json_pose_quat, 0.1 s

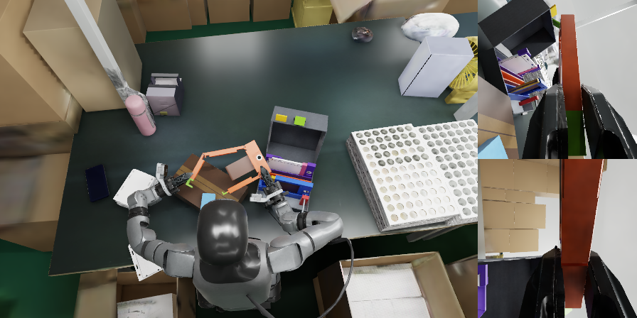R 320 -113 200, 87 38 32, -36 3 93, 14. L 316 142 190, 39 -90 19, -36 4 93, 14. Camera -131 -30 1120, 47 0 -88, -5 -100 -2
{"right": {"position": [0.320, -0.113, 0.200], "rotation": [0.500, 0.275, 0.514, 0.641], "gripper": 0.014}, "left": {"position": [0.316, 0.142, 0.190], "rotation": [0.720, 0.637, 0.028, 0.274], "gripper": 0.014}}

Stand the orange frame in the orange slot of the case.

{"right": {"rotation": [0.499, 0.274, 0.514, 0.642], "gripper": 0.000}, "left": {"position": [0.327, 0.153, 0.195], "rotation": [0.715, 0.637, 0.032, 0.286], "gripper": 0.011}}
